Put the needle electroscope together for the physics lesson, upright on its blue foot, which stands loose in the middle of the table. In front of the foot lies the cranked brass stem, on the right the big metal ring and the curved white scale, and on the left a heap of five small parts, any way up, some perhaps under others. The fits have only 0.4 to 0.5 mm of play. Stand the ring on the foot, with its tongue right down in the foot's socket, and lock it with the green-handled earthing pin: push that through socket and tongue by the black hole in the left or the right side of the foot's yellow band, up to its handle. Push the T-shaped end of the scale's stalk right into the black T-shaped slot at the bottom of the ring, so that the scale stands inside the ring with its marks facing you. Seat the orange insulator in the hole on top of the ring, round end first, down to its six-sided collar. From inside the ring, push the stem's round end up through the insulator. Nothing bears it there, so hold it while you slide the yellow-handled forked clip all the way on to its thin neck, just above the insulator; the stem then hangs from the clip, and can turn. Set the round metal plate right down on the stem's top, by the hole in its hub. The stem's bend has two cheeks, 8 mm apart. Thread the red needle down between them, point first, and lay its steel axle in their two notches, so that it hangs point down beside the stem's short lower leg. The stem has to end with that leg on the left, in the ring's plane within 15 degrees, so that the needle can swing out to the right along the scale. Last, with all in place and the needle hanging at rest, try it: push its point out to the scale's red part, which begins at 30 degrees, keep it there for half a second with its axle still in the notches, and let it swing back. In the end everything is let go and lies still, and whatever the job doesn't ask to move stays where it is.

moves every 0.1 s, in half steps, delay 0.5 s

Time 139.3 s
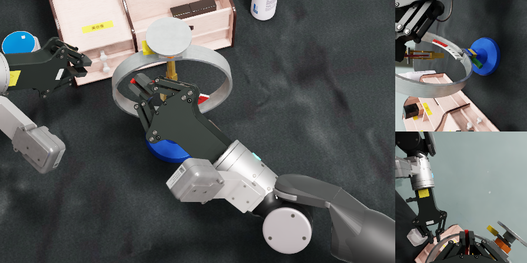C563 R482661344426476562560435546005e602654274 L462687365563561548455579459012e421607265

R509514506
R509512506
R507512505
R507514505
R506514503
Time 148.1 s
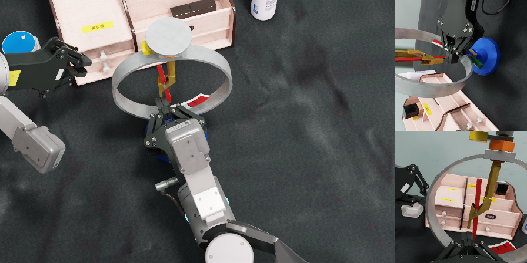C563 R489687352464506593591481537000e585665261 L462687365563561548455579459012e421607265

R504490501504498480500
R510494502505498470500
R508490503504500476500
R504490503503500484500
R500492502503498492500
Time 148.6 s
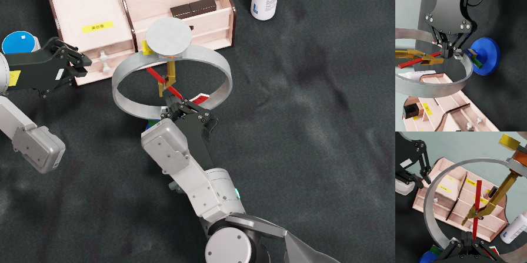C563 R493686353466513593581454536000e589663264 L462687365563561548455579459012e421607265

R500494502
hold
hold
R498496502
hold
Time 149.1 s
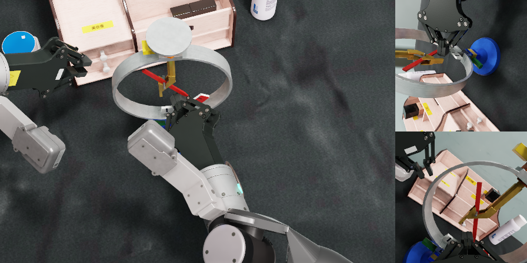C563 R494686353469517593572440535000e590662267 L462687365563561548455579459012e421607265

hold
hold
hold
hold
R501500496 L498498498500498500518
R503500492 L496496497500498500518
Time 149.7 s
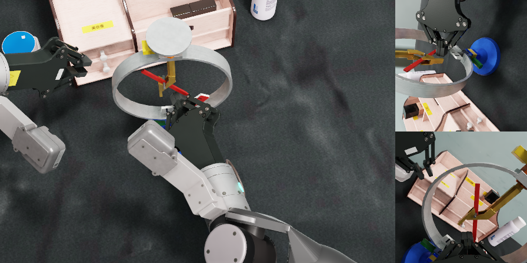C563 R494685353468517593572440535000e590661267 L462687365563561548455579459012e421607265

R507498481 L491492494500500500511
R511500472 L487488496
R519496463 L485488493
R528492458 L485488491
R535492464498502500530 L488488490
R533492473498500500530 L489490492
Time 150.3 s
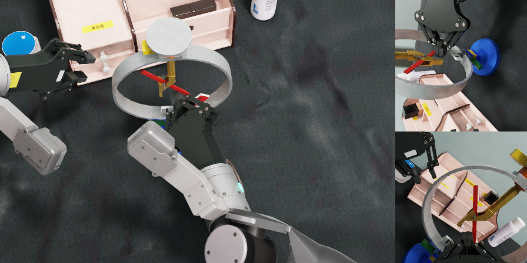C563 R495684352468516593572439535000e592661266 L462686364563561548455579458029e420607264

R530494481498500500522 L489492494
R524496488500502500505 L491496494
R518498489 L491494494
R518498491 L491494494
R518498493 L489492494
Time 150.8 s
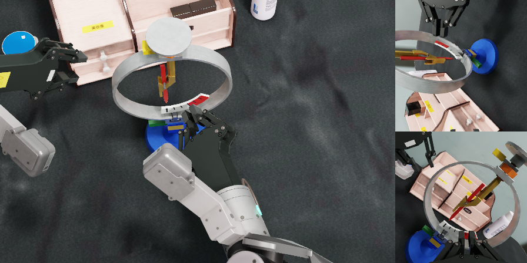C563 R501681343468516593571439535026e598661263 L460683363563561548455579459029e419605262

R513500496 L491496494
R507502497 L491494494
R504502499 L489492492
R502502498 L489492494
R502502498 L493496495
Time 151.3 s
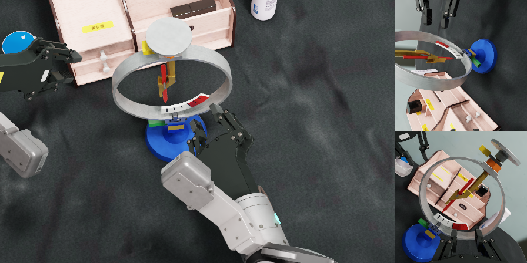C563 R505680341468516594572439535030e603661261 L458682362563561548455579459029e417604261

L495496495
L494498497
L494498499
L496500499
L496500499
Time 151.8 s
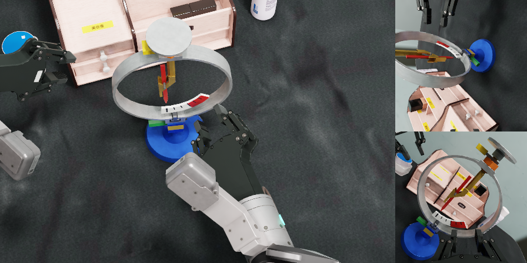C563 R506680341469516594572439534030e604660261 L457681360563561548455579459029e416603259

L496500499
L496500499
L496498499
L496498499
hold
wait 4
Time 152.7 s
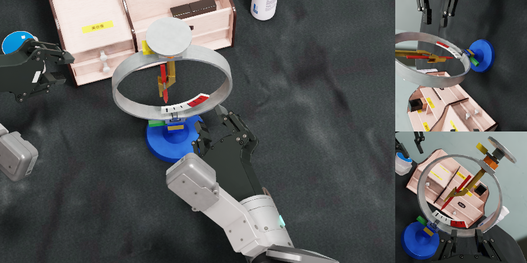C563 R506680341469516594572439534030e604660261 L456680360563561548455579459029e416603259

hold
hold
hold
hold
hold
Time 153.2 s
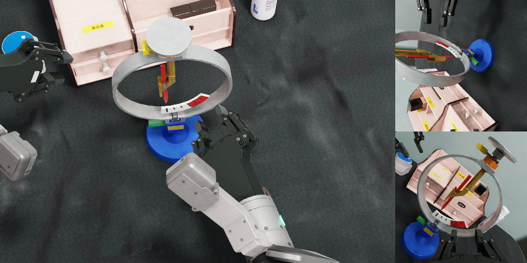C563 R506680341469516594572439534030e604660261 L456680360563561548455579459029e416603259

hold
hold
hold
hold
hold
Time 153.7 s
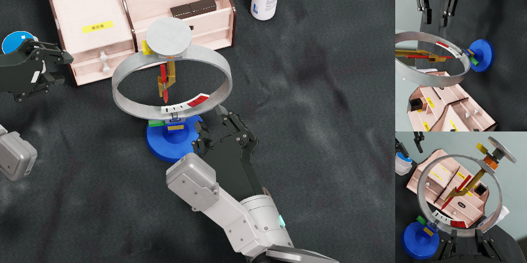C563 R506680341469516594572439534030e604660261 L456680360563561548455579459029e416603259

done
